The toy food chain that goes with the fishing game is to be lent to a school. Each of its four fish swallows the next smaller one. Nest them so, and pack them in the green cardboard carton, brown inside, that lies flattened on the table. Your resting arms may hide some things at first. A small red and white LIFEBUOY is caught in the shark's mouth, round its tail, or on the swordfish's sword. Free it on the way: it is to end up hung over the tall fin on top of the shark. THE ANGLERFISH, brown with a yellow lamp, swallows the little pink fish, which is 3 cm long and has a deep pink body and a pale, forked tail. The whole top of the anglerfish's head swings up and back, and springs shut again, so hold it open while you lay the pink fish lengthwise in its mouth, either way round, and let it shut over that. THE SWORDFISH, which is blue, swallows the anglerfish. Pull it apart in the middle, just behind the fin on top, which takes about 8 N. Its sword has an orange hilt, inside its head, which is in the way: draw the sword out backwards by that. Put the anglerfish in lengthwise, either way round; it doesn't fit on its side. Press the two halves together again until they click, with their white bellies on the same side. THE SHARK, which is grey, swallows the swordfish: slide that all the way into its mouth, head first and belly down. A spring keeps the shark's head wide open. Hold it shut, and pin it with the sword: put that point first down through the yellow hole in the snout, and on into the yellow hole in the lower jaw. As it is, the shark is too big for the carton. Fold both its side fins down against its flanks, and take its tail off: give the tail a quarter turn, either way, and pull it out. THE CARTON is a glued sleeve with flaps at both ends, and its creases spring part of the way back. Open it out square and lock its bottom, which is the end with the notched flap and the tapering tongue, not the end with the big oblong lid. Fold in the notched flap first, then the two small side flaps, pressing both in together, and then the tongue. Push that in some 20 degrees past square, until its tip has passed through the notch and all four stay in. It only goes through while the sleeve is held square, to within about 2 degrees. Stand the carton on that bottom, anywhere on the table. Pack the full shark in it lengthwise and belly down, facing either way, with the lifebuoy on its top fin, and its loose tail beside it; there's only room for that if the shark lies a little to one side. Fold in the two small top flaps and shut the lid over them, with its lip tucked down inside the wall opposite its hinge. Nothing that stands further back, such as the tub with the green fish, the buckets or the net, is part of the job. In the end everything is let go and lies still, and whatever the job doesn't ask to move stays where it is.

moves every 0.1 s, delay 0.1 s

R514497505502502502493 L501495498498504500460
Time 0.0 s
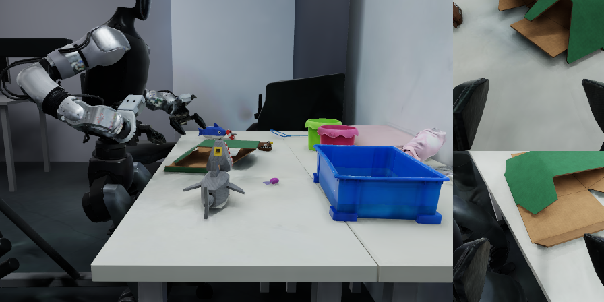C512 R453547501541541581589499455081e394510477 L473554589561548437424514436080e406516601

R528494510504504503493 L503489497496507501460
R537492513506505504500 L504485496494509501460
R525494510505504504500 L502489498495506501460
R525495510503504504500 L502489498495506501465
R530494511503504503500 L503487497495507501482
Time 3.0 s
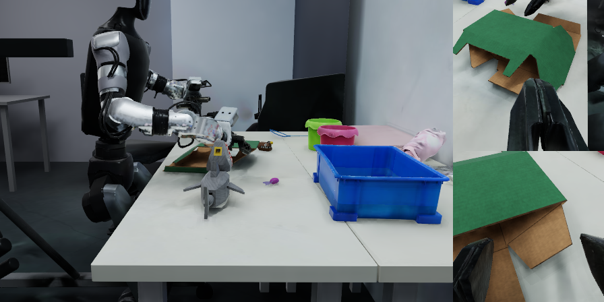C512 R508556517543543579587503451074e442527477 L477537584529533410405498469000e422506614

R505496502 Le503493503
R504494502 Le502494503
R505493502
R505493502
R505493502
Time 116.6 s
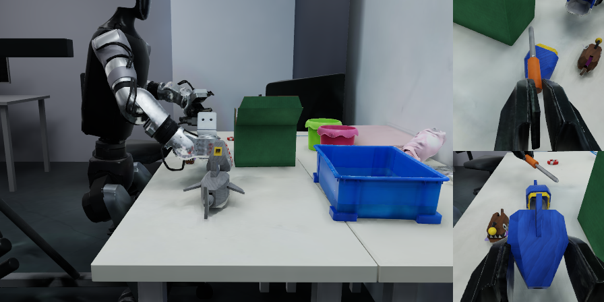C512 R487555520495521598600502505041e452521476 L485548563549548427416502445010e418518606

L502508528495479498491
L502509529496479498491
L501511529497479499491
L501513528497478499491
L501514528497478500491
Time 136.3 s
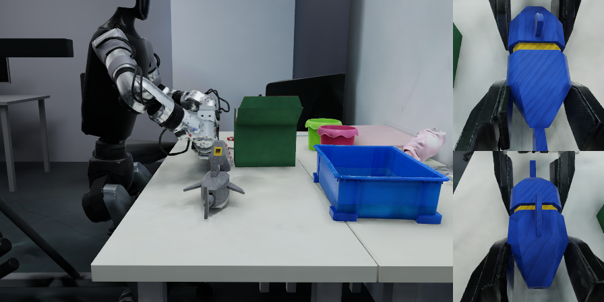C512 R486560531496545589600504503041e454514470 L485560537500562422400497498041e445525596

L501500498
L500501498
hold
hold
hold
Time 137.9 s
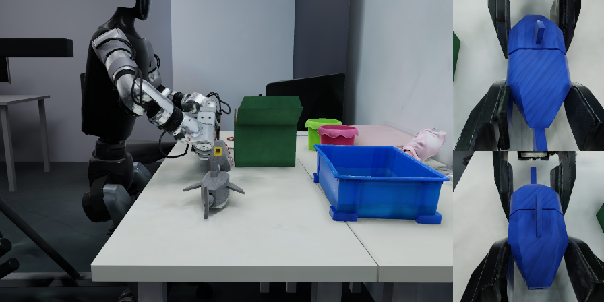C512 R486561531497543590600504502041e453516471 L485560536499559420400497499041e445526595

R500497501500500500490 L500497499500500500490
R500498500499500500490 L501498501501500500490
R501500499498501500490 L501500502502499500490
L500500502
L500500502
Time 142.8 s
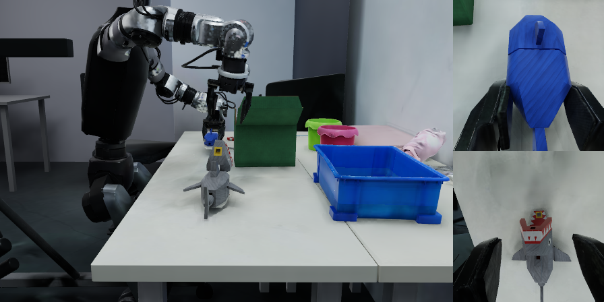C512 R500529464487596523596518479061e461479466 L488559569493558419400498508041e449515606

R501492465487502500500
R499502466488502497500 L499502499
R496511465489502495500
R494516466490502494500
R497511479493500497500
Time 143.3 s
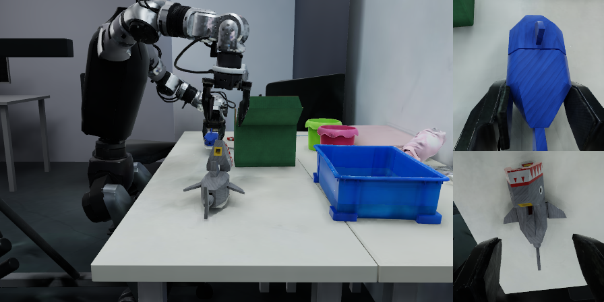C512 R499529450490599508595512473061e461477467 L488559569492557418400498508041e450513606

R497513488496499497500
R497516493498499497500
R495518495499499497500
R497515496
R498512496500499498500 Le503495502
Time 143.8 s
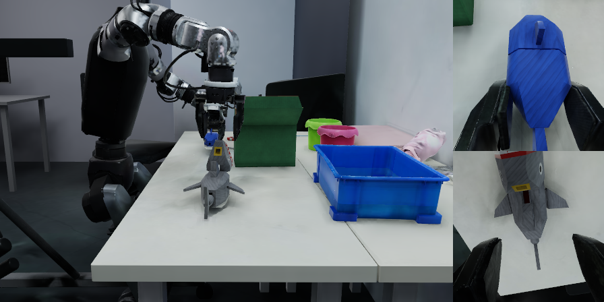C512 R497536444496600503596504472061e458479464 L488559569492558419400498508041e450513606

R499510496 Le503494502
R500507497
R501505498500501497500 L498501499
R501505499
R500507499
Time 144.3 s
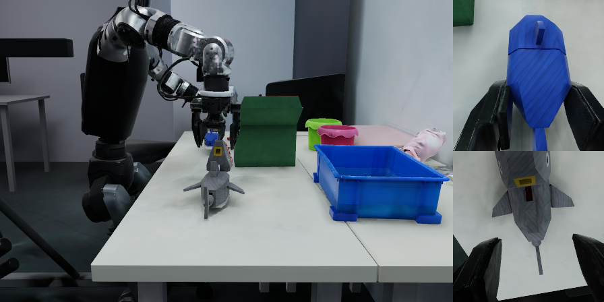C512 R495540443498600503596503472061e457480463 L488559569492558419400498508041e451512607

R500507498
R502504499
R503501500
R503500500
R502500500
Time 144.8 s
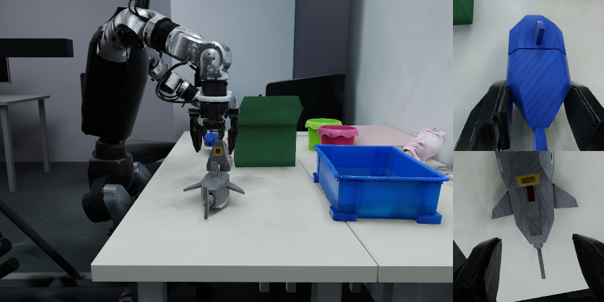C512 R494542442498600503596502472061e456481463 L488559569493558419400498508041e451512607

R502500500
R502500500
R502499499
hold
hold
hold
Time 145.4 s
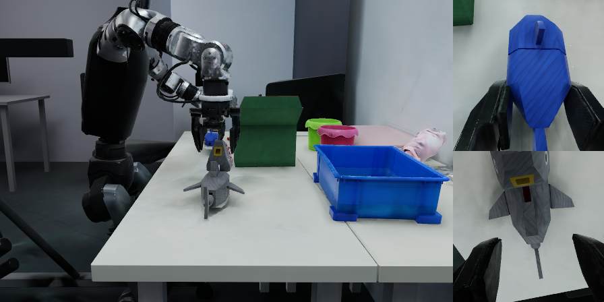C512 R495542442500600503596501472061e457481463 L488559569493558419400498508041e451512607

hold
R498512503500498500479
R497523505500496500479
R498528506500496500488
R500526504
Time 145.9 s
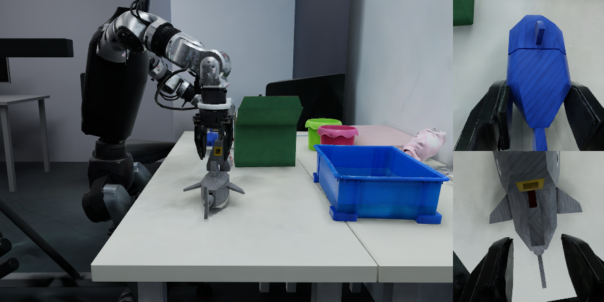C512 R494547443498600503597502474041e457483463 L488559569493558419400498508041e451512607

R502514501500500498460
R503504499500501498460
R503498499500500498474
R501499499500500499489
R501499500500500499489
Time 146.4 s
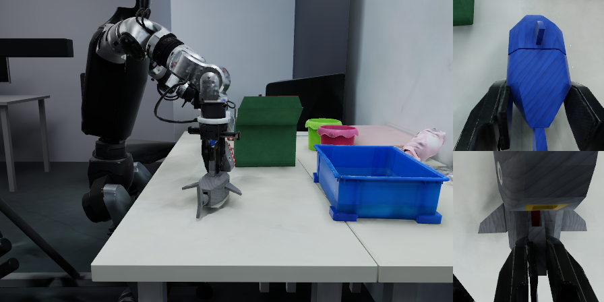C512 R494552444499600503597502475012e458486463 L488559569493558419400498508041e451512607

R501499499500500500489
R498490502
R495480503
R491485519
R489498533500497503490
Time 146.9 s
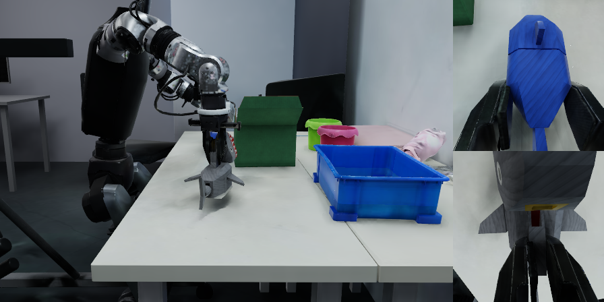C512 R495547445502600504597499474012e456482462 L488559569493558419400498508041e451512607

R490504540499496503490
R492504541499496502490
R492503541499496501490
R493502540499496501490
R494501541499496500490
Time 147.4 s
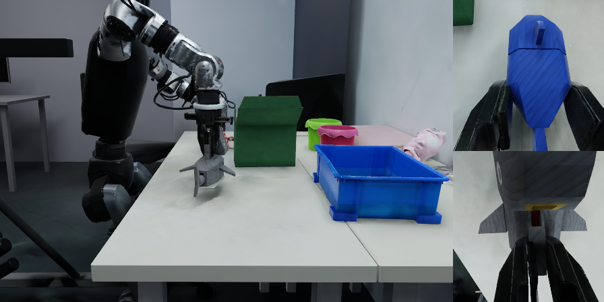C512 R491547461499600504597502477012e452476461 L488559569493558419400498508041e451512607

R496500542499496500490
R496499543500496500490
R496499543500496500490
R496498543500497499490e513503506
R496498542500497499490e515505508
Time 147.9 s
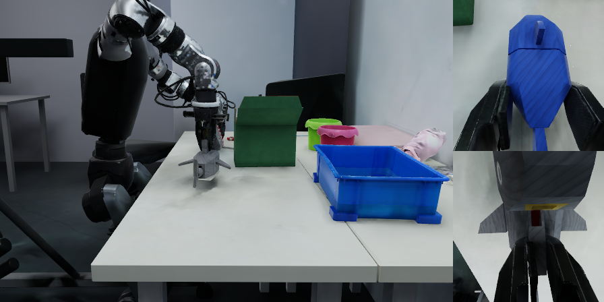C512 R489548476499600503598502481012e454475463 L488559569493558419400498508041e451512607

R497497543501497499490
R497496544501496498490
R495498541500497499490
R493498542500497500490
R494498542500497500490
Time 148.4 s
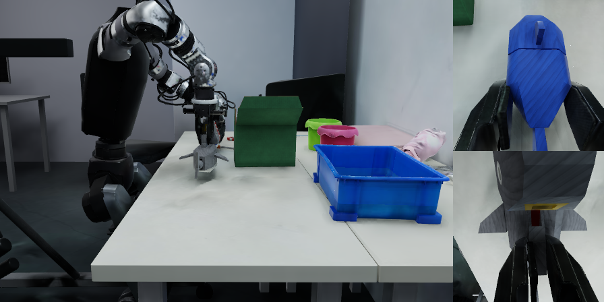C512 R487548496499600502599501485012e463477469 L488559569493558419400498508041e451512607

R495498540501497500490
R495498540501497500490
R496497538
R496497536501498499490
R497497526
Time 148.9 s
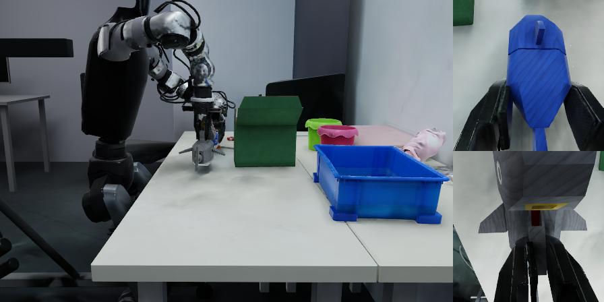C512 R485548512499600502599502489012e472479479 L488559569493558419400498508041e451512607

R499501517
R500506513
R500509513
R500508513
R501505511
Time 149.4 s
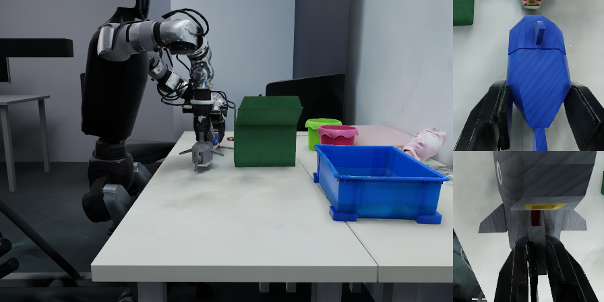C512 R484551519499600502599501489012e476482486 L488559569493558419400498508041e451512607

R500502507501499499540
R500499505501498499540
R499499504501498500540
R499499504501498500540
R500499504501498499526
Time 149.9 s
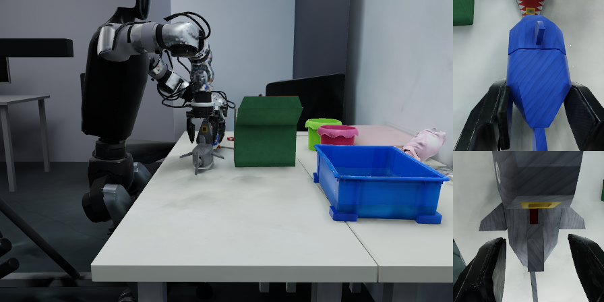C512 R484552521499600502599501489061e476484487 L488559569493558419400498508041e451512607

R500499503501498499512
R500499503
R500499503
R501499502
hold
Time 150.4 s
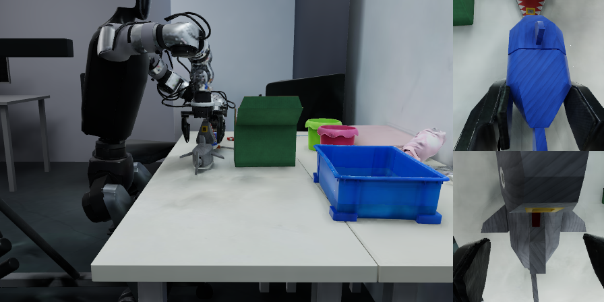C512 R484552521499600503599501490079e476484487 L488559569493558419400498508041e451512607

R500498501506500499500
R500496502513500499500
R499495504517499499500
R499495506518498498500
R499495507519498498500
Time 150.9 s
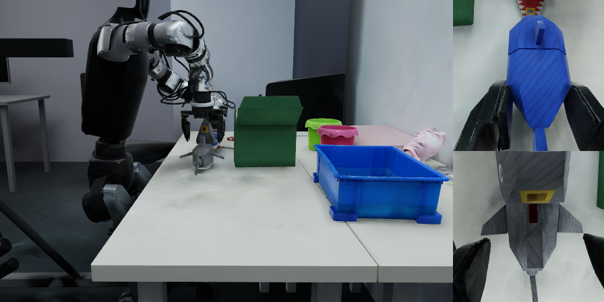C512 R484550521501599517599501489079e473484480 L488559569493558419400498508041e451512607

R499495507519498498500
R499495508519498498500
R499496508519498498500
R500496507519498498500
R500496507519498498500
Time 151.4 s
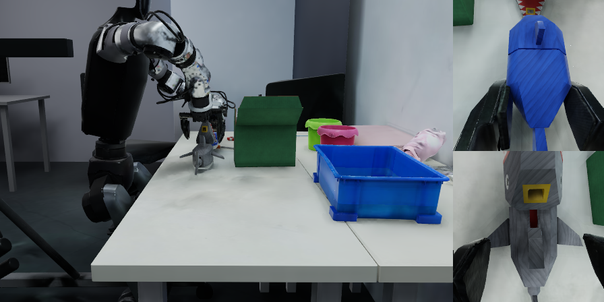C512 R484549523503590543599502489079e465486469 L488559569493558419400498508041e451512607

R500496506518499498500
R500496505518499498500
R501497504512499498500
R501498502506499498500
hold
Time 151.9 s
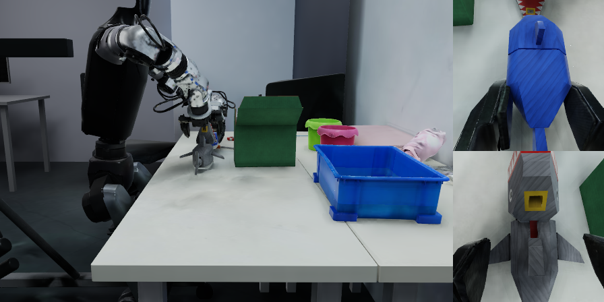C512 R485548525505578563600501490079e459489464 L488559569493558419400498508041e451512607

hold
R498501499
R498501499
R498501499
hold
